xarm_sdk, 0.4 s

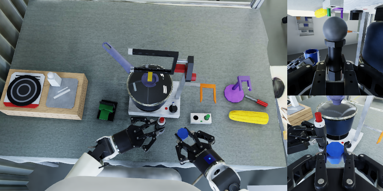R 296 -161 171, 72 49 -50, 56 -83 1, 37. L 331 -86 146, 43 -90 7, 90 44 0, 26. Camera 122 -36 988, 36 1 -93, 4 -100 0
right.set_servo_cartesian([296.1, -161.4, 170.9, 178.9, -60.2, 35.2])
right.set_gripper_position(353)
left.set_servo_cartesian([330.8, -85.6, 146.2, 0.4, 86.1, -63.8])
left.set_gripper_position(252)

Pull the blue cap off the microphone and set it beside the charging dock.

right.set_servo_cartesian([305.6, -176.3, 121.0, 179.7, -60.0, 30.0])
right.set_gripper_position(0)
left.set_servo_cartesian([330.8, -85.6, 146.2, 0.2, 86.0, -64.1])
left.set_gripper_position(0)
